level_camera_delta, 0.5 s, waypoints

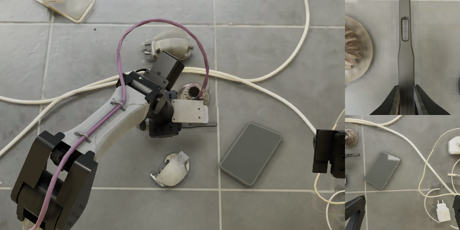R 288 637 157, 3 89 46, 100 -1 -5, 90. L 8 911 273, 34 94 -1, 2 -2 -100, 13. Camera 949, 0 95 31, 100 0 0

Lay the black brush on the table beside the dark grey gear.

L501523503500498501487
